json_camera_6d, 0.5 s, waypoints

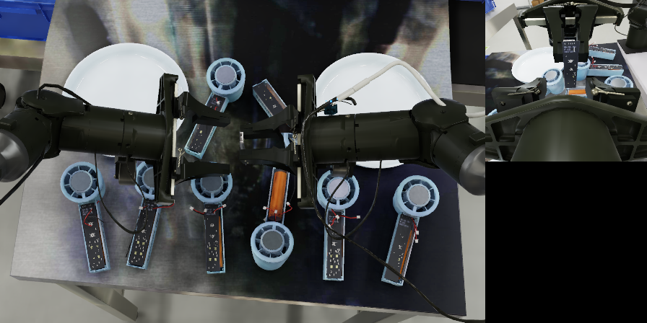R 11 -22 737, -96 5 27, 2 -97 26, 19. L -31 -22 766, 92 10 39, -1 97 -23, 54. Camera 859, 1 -35 -94
{"right": {"position": [0.011, -0.022, 0.737], "rotation": [-0.276, -0.255, -0.927, 0.024, -0.966, 0.259], "gripper": 0.019}, "left": {"position": [-0.031, -0.022, 0.766], "rotation": [0.400, -0.204, -0.894, -0.010, 0.974, -0.227], "gripper": 0.054}}

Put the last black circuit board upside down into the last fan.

{"right": {"position": [0.010, -0.025, 0.734], "rotation": [-0.259, -0.258, -0.931, 0.027, -0.965, 0.260], "gripper": 0.015}, "left": {"position": [-0.031, -0.022, 0.764], "rotation": [0.396, -0.203, -0.896, -0.010, 0.974, -0.225], "gripper": 0.054}}
